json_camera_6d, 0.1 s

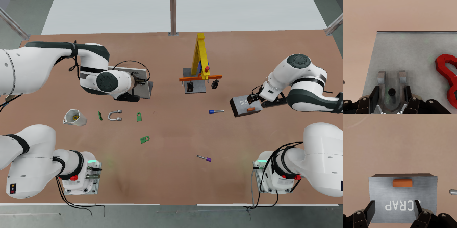R 479 -71 892, 4 35 94, -98 18 -3, 68. L -194 -187 882, 7 -22 97, -99 -9 5, 47. Camera 935, -1 -36 -93
{"right": {"position": [0.479, -0.071, 0.892], "rotation": [0.181, 0.919, -0.350, -0.983, 0.183, -0.029], "gripper": 0.068}, "left": {"position": [-0.194, -0.187, 0.882], "rotation": [-0.082, 0.971, 0.223, -0.994, -0.095, 0.048], "gripper": 0.047}}

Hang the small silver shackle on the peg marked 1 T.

{"right": {"position": [0.479, -0.071, 0.892], "rotation": [0.182, 0.919, -0.350, -0.983, 0.183, -0.029], "gripper": 0.068}, "left": {"position": [-0.201, -0.163, 0.860], "rotation": [-0.090, 0.972, 0.215, -0.994, -0.102, 0.049], "gripper": 0.007}}
